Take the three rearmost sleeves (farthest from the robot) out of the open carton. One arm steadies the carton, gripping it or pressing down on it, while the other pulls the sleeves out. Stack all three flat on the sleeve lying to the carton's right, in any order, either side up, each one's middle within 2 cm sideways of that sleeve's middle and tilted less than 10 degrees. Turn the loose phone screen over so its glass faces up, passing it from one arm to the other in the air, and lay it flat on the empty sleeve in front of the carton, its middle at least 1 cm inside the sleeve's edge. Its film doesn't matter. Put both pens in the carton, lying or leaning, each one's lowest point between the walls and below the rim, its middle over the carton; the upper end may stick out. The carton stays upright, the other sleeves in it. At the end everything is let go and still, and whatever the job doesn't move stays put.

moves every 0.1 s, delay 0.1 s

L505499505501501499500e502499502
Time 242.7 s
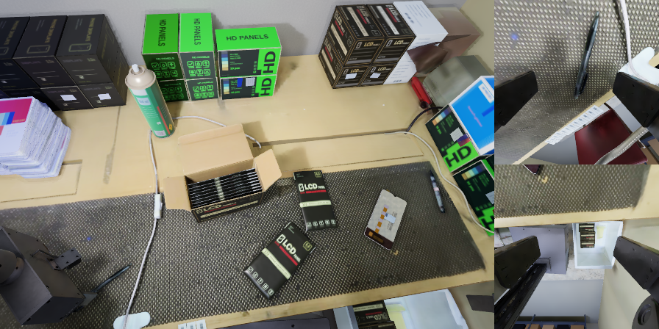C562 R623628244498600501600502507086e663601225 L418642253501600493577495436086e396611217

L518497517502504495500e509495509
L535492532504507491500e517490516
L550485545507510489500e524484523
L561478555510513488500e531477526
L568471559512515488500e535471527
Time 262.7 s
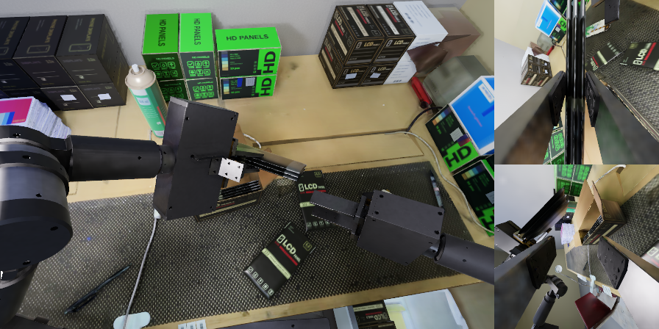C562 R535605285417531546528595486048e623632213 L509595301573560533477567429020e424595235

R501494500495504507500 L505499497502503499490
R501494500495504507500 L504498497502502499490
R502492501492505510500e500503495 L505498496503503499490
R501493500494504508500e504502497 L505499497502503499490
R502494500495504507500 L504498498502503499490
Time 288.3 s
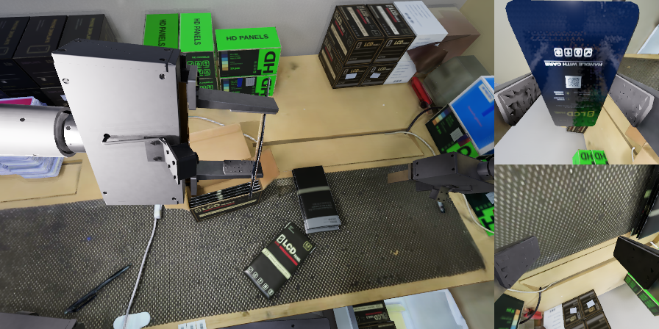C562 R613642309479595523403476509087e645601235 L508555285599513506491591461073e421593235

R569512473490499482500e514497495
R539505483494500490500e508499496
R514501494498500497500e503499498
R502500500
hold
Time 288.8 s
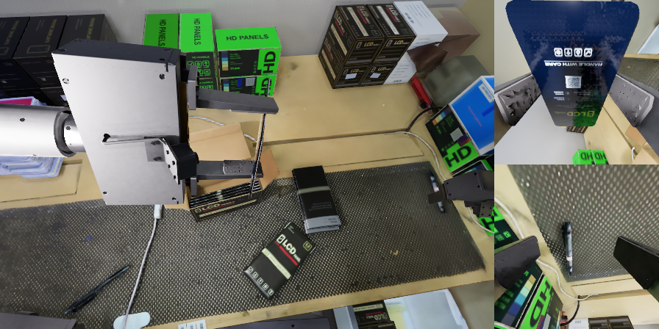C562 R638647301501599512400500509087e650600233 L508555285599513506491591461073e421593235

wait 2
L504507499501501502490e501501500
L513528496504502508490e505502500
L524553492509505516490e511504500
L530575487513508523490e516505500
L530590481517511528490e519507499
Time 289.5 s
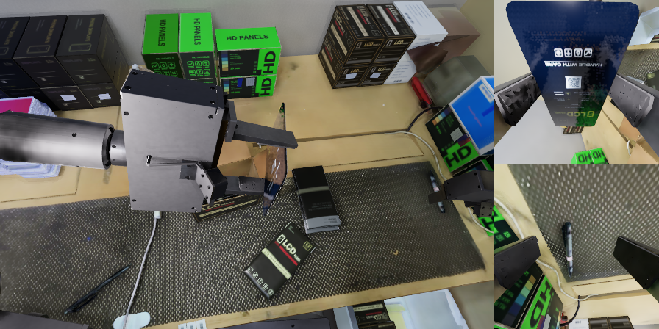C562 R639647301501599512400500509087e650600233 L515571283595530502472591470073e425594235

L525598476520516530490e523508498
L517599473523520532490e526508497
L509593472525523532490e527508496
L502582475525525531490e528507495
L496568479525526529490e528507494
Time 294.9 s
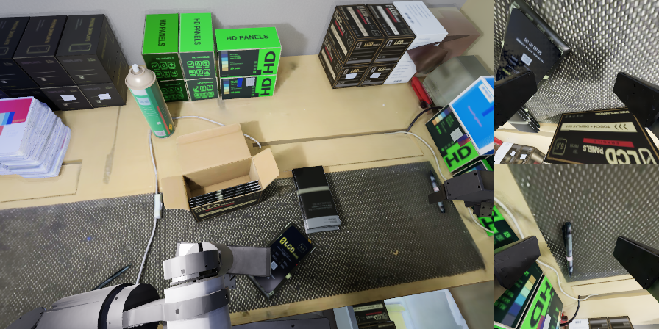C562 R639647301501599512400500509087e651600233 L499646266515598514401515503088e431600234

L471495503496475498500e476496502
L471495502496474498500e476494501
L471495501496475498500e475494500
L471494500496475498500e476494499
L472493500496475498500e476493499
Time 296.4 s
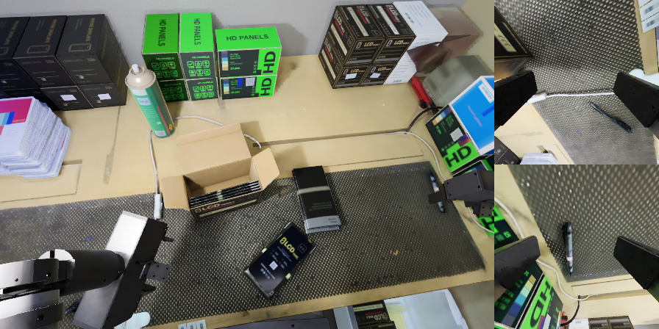C562 R639647301501599512400500509087e651600233 L459636262509599513475515404088e397591230

L491497498500491499500e492496497
L493498498500494499500e494498498
L496499499e497498499
Le500499500
hold
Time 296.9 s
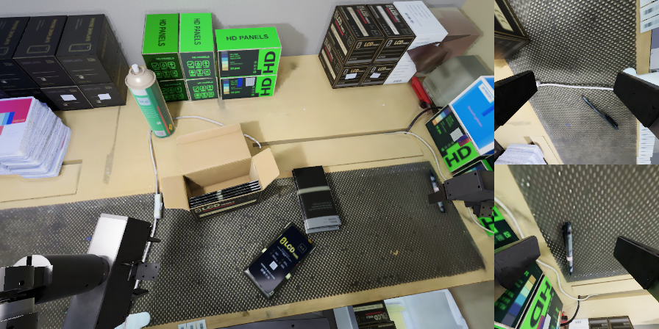C562 R639647301501599512400500509087e651600233 L455635261508599513486514402088e393589228

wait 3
L497501500499496500500e499500500
L489504500497488499500e493500496
L478508500496479499500e484500491
L470510499495472499500e479500487
L466511498494468498500e476500484
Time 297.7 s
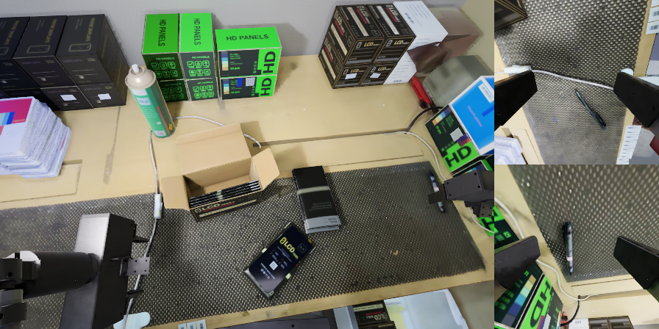C562 R639647301501599512400500509087e651600233 L449637261507599511511510401088e389589225

L466511497494467498500e476500483
L468509496495470499500e479498484
L475507497496477500500e484498487
L485504498498487500500e491498493
L494501499499495500500e496499497
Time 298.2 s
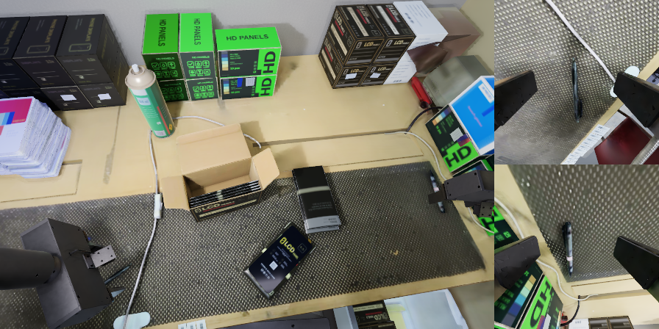C562 R639647301501599512400500509087e651600233 L433642258505600505560501420088e379588218

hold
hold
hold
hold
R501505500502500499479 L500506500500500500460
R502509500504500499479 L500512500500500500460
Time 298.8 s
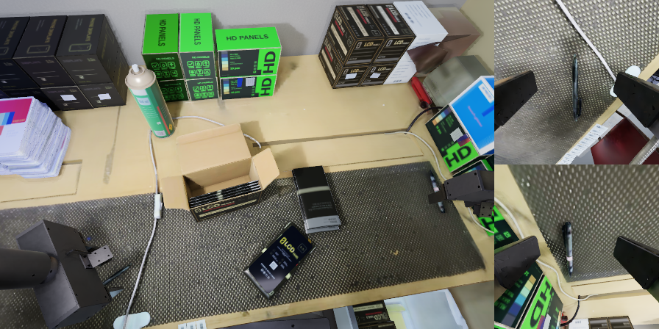C562 R639647301501599512400500508079e651601232 L432642258505600504562500421076e378589217

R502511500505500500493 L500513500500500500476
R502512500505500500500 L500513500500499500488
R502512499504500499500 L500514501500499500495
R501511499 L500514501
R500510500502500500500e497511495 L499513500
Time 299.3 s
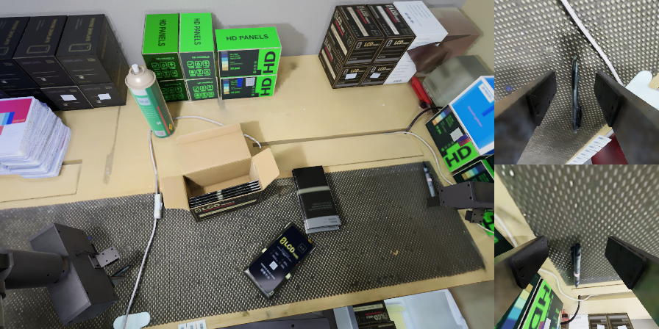C562 R639653301502598520400500508066e654607227 L433649259506600505563500422042e378592215

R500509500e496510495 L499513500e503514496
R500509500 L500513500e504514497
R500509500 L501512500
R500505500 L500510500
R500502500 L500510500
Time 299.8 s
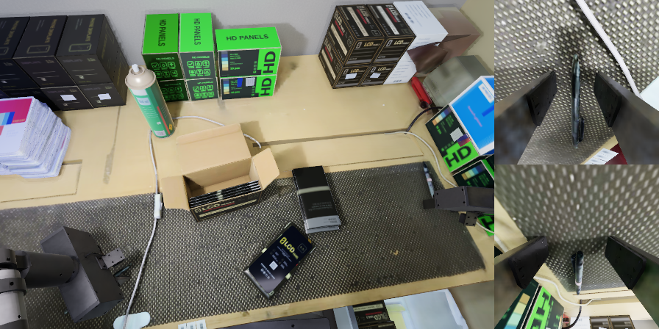C562 R640658301502598522400500509066e653611225 L432656259505600505563500422041e379597213

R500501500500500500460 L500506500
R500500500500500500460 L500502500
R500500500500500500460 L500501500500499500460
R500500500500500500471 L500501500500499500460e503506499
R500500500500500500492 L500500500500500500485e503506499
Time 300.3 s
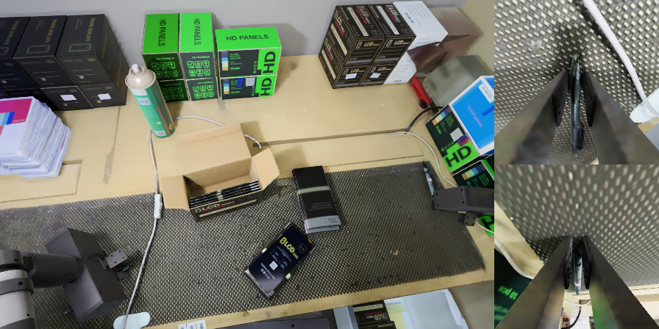C562 R640658301502597522400500509010e653611224 L432658259505600505563500423013e379598213

R500501499500500500491 L500500500500500500492
R500500500500500500492 L500500500500500500492
L500501500500500500492
R500495500e495501503 L500495500
R500489500e495499504 L500488500
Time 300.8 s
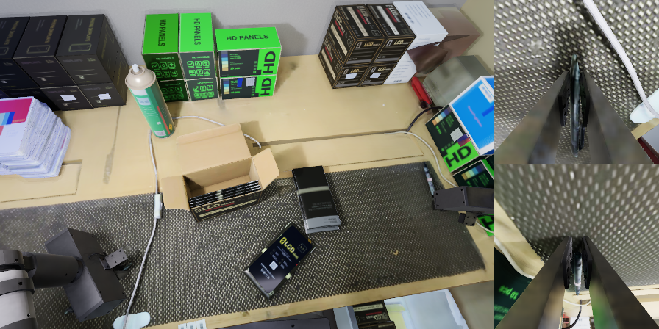C562 R640658301502597522400500509010e653611225 L432658259505600505563500423010e379599213

R499487500 L500487501
R499487500 L500487501
R500487500 L500487500
R500486501 L500487500
R500487501 L499487500
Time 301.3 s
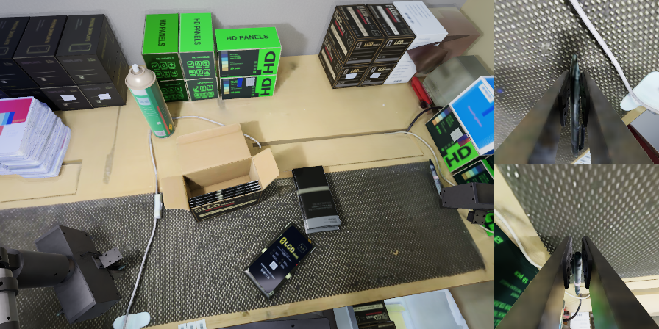C562 R640651300502598522400501509010e652609227 L432652259505600504563500423010e379597215

R500487500 L499487500
R500493500 L500493500
hold
hold
hold
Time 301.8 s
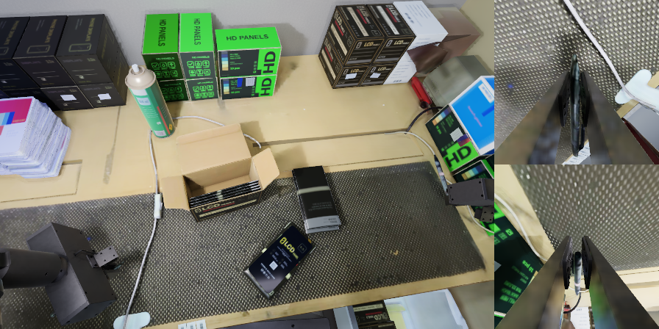C562 R640647301502598522400501509010e652607228 L432648259505600504563500423010e380593216

L508489513503502497492e502496504
L531458545513506488492e507484512
L554415577524510478492e512469520
L565376588532513473492e515458522
L563353576536514474492e516454519
L550359551533513479492e515458514
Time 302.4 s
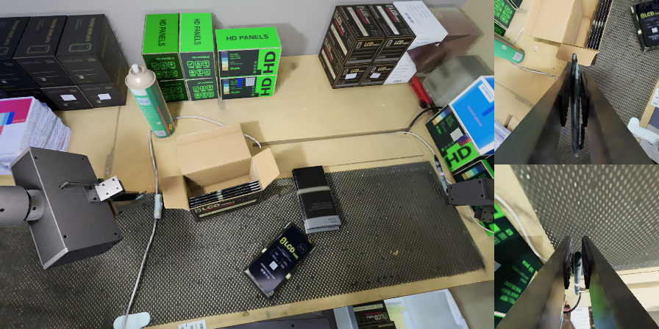C562 R640647301502598522400501509009e652607228 L454605292539583539551516415010e384581224

L529405526521508487492e510473507
L511463508507503495492e504489503
L502494501
hold
hold
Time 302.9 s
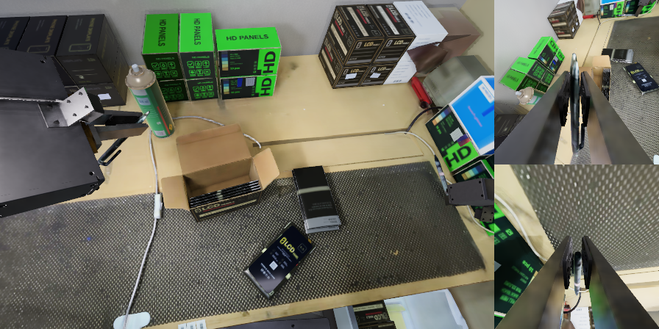C562 R640647301502598522400501509009e652607228 L465572303555564553546530416010e389572228

hold
L510506505499501496492e506511503
L534522518494505485492e523535510
L555542529489506474492e541558511
L561560530485504469492e551570504
L552566524484501472492e550564495
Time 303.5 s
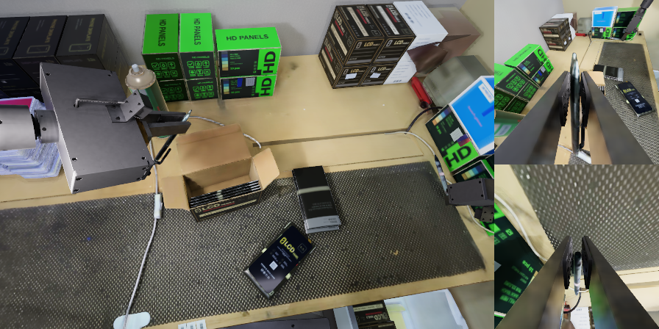C562 R640647301502598522400501509009e652607228 L481585313575550544546509412010e399586231

L534549512488498482492e535542492
L514521503495499493492e514517496
L502504501
hold
hold
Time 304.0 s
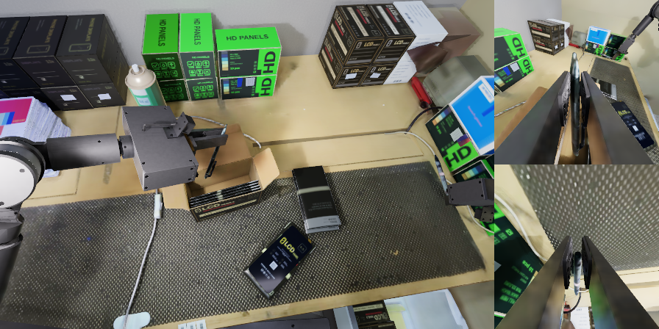C562 R640647301502598522400501509009e652607228 L493602318584537538546487412010e412603230

hold
R498499501500499499492e499500501
R495498504501496499492e497500502
R490498507502492499492e495501502
R485497510503489498492e493500503
R480495514504485497492e491500505
R476493517505482496492e489500506
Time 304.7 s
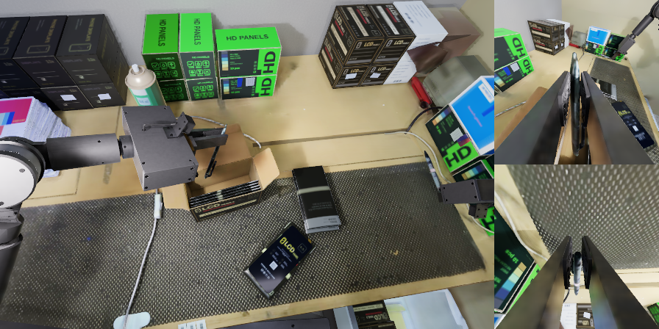C562 R635646304501597525400503494009e649607229 L493602318584537538546487412010e412603230

R472492518506480496492e487500506
R467490519507477495492e486500506
R463488520508475494492e484499507
R460486521509474493492e482499508
R458484520509473492492e481498508
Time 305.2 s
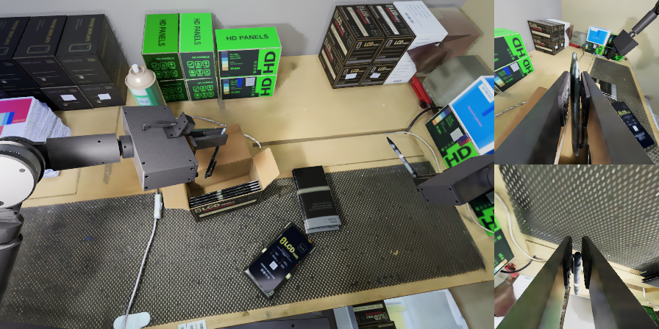C562 R617641314496593538413516453009e641607233 L493602318584537538546487412010e412603230

R455482519510472491492e480498507
R452481518511471490492e479498507
R450479517512471489492e479497506
R449477515513471489492e479497506
R448476512513471489492e478497505
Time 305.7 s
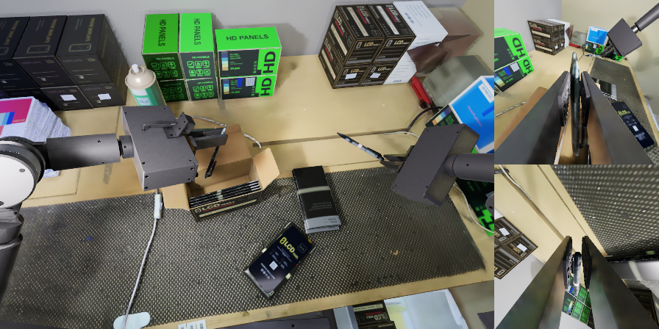C562 R591631323487584553456543421009e630605236 L493602318584537538546487412010e412603230

R449475509513473488492e478496505
R450474507514474488492e479495504
R451474505514475488492e480496503
R453475502513477488492e480495502
R455476500513479489492e482496502
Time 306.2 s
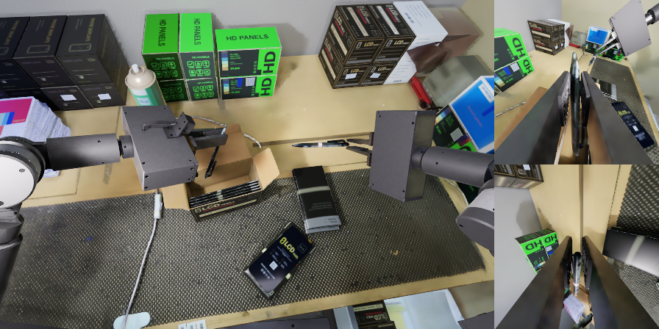C562 R564617326474572564510568427009e619604238 L493602318584537538546487412010e412603230

R459477499513481490492e484497501
R463478497512483491492e485497500
R467481496511485492492e487497500
R472484496509488493492e489497500
R478487497507491494492e491497500
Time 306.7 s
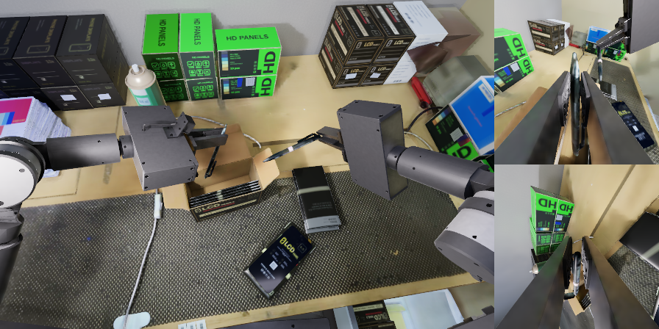C562 R543605324463562569543577454009e611602238 L493602318584537538546487412010e412603230

R485490498506493496492e494498500
R492495499503496498492e497500500
R497498499e498499500
hold
hold
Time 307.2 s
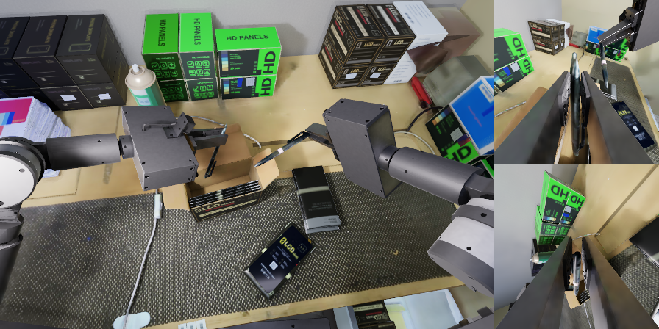C562 R537602323460559570551578464009e608601238 L493602318584537538546487412010e412603230

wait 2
R498500501501499499492e499500500
R492499503504495495492e497499500
R484498505508491490492e495497500
R478496506512488487492e493496500
R473496506515485484492e492495500
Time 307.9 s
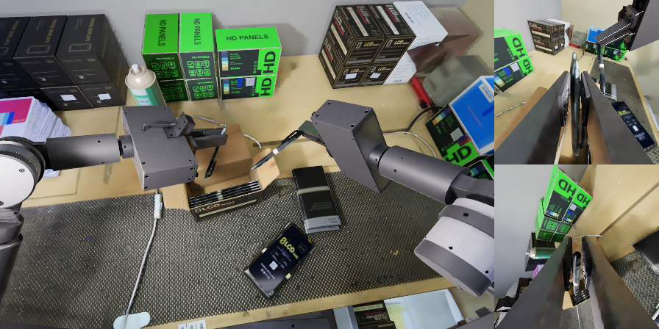C562 R532601324459557571562575477009e606600238 L493602318584537538546487412010e412603230

R469496506516484481492e490494500
R468495506517484480492e488493500
R468494505518483480492e489494499
R469495504518484481492e490494499
R472496502516486482492e490495499
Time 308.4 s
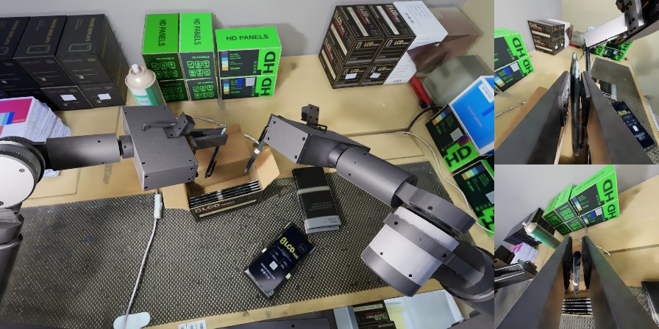C562 R516598327454547575585547523009e601597237 L493602318584537538546487412010e412603230

R477496501514488484492e491495499
R483496501511491489492e494497499
R490498501506495494492e497498500
R496500500e498499500
hold
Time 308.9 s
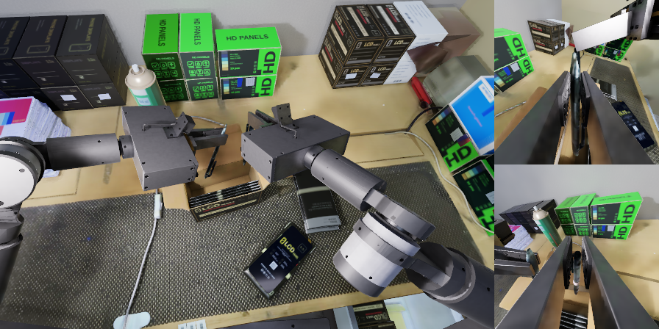C562 R506597327450541576587522545009e598595237 L493602318584537538546487412010e412603230

hold
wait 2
R500506500
R500511500
R500513500
R500514500
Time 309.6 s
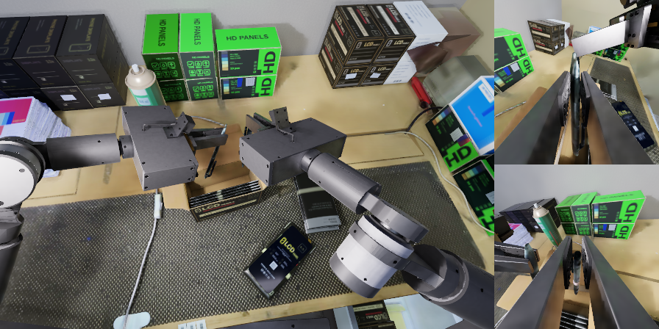C562 R506599327450541576586521546009e597596236 L493602318584537538546487412010e412603230

R500514500
R500513500
R501513500
R501514500
R500514500
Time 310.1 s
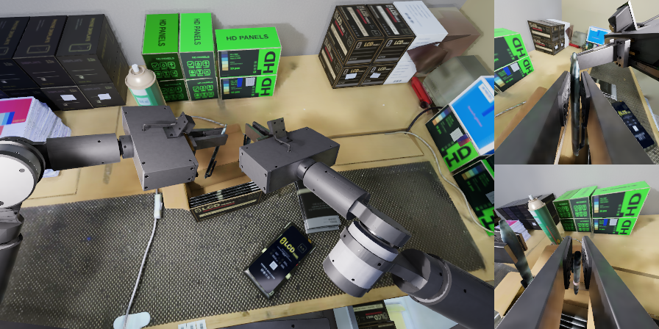C562 R506606327449541576586522546009e598600235 L493602318584537538546487412010e412603230

R500513500e504502500
R500513500e505502501
R500514500
R500514500
R501513500
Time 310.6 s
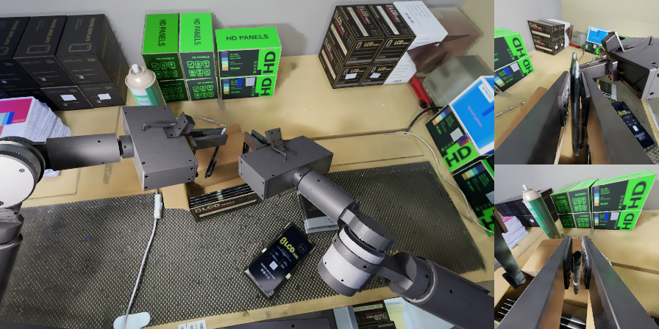C562 R506614326449541576586522546009e600603234 L493602318584537538546487412010e412603230

R500512500
R500511500
R500511500
R500511500
R500510500e503500501
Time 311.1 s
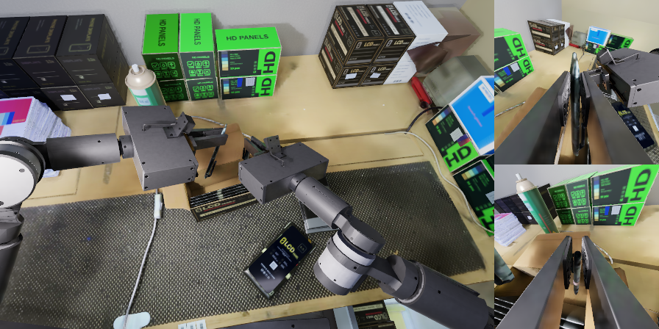C562 R506620326449541576586522546009e600606232 L493602318584537538546487412010e412603230

R500510500e504499501
R501506501500500500523
R500501500500500500523
R500500500500500500507
hold
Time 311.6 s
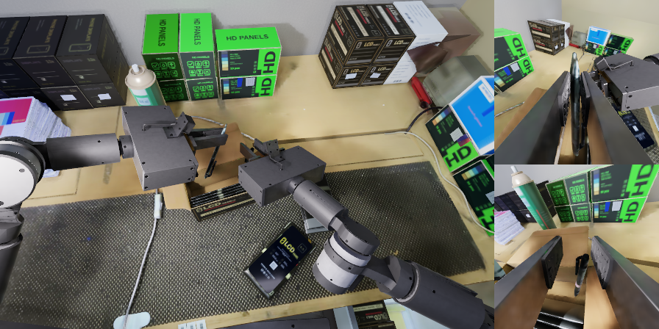C562 R506623327449541576586522546031e601606232 L493602318584537538546487412010e412603230

R502496497
R504492494
R504490493
R504490493
R505490494
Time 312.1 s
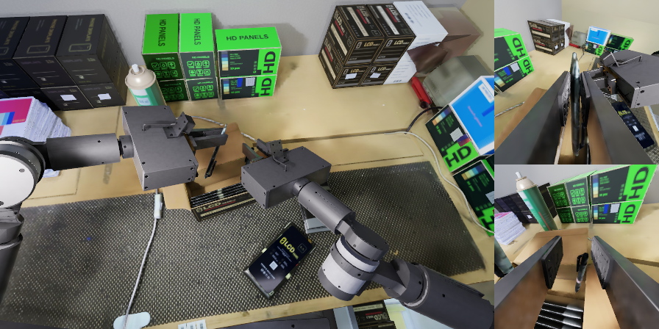C562 R507620324450541576586522545031e603606233 L493602318584537538546487412010e412603230

R505490494
R505490494
R505490494
R506490495
R506490495
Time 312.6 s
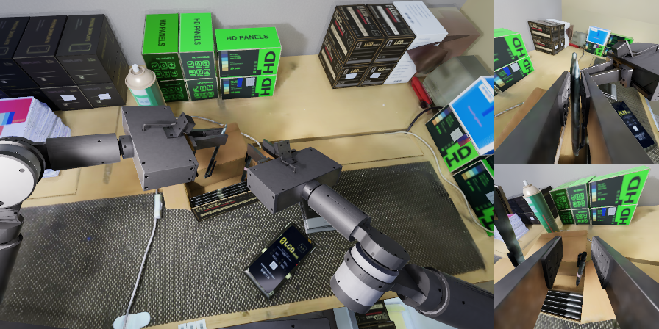C562 R510615321450541576586522545031e606606234 L493602318584537538546487412010e412603230

R504495497
hold
hold
hold
R501499499 L503505500
R503497498 L505509501
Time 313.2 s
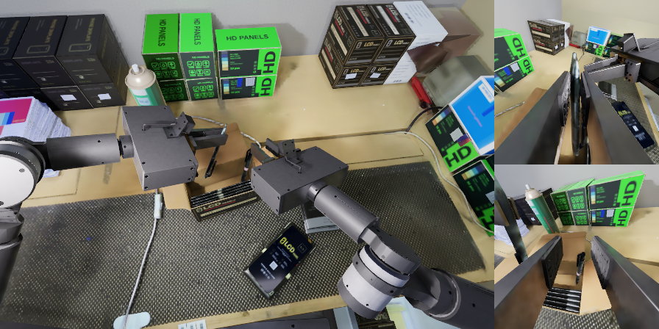C562 R511612320450541576586522545031e607606234 L493602318584537539546487412010e412603230

R504497498 L506511502
R504497498 L506512502
R503497497 L506512501
R503497497 L506512501
R504497498 L506512502
